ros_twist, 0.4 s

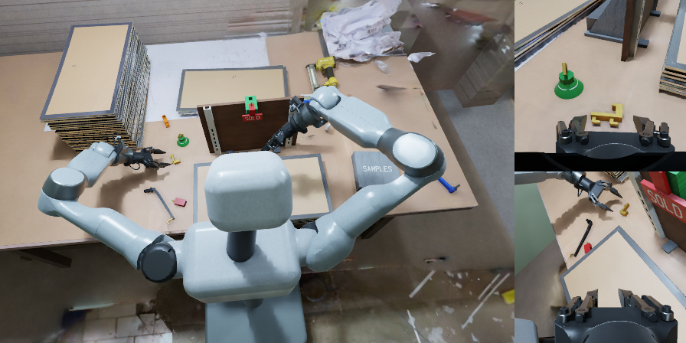R 402 -96 264, -12 70 -70, 76 -39 -52, 32. L 547 333 42, 29 -71 -65, -92 -38 0, 71. Camera -193 -37 1215, 47 -3 -88, -9 -100 -1

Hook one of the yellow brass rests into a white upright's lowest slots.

right_twist: {linear: {x: 0.018, y: 0.000, z: 0.000}, angular: {x: -0.09, y: -0.01, z: -0.18}}
right_gripper: {position: 0.032}
left_twist: {linear: {x: 0.004, y: 0.013, z: -0.010}, angular: {x: 0.00, y: 0.00, z: -0.10}}
left_gripper: {position: 0.070}
